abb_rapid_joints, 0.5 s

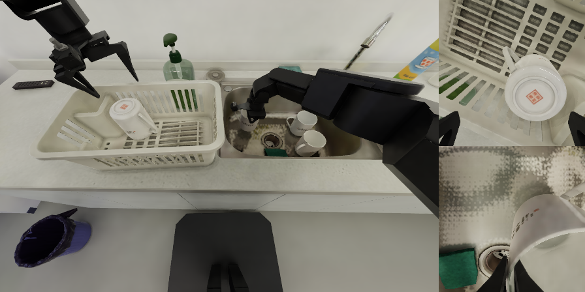R joints -65 17 84 -45 -46 56 57, 645 -133 -87, 0 1 -100, 100 -1 0, 6. L joints 112 -51 -111 101 -39 -67 61, 530 277 193, -8 -19 -98, -42 90 -14, 100. Torso joints 78. Base. Camera 220 24 413, 51 -1 -86, -2 -100 0
T_ROB_R: MoveAbsJ [-65.3,16.6,84.2,-44.6,-45.8,55.8,56.7], vmax, fine, tool0;
T_ROB_R: g_MoveTo 5.7;
T_ROB_L: MoveAbsJ [111.9,-51.2,-111.5,101.1,-39.5,-66.8,60.9], vmax, fine, tool0;
T_ROB_L: g_MoveTo 99.7;
Set_torso [78.1];
Set_base [0.0,0.0,0.0];

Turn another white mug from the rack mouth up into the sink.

T_ROB_R: MoveAbsJ [-64.1,14.2,85.4,-39.9,-42.3,55.8,52.4], vmax, fine, tool0;
T_ROB_R: g_MoveTo 0.0;
T_ROB_L: MoveAbsJ [111.9,-51.2,-112.8,103.3,-41.6,-68.6,57.1], vmax, fine, tool0;
T_ROB_L: g_MoveTo 99.6;
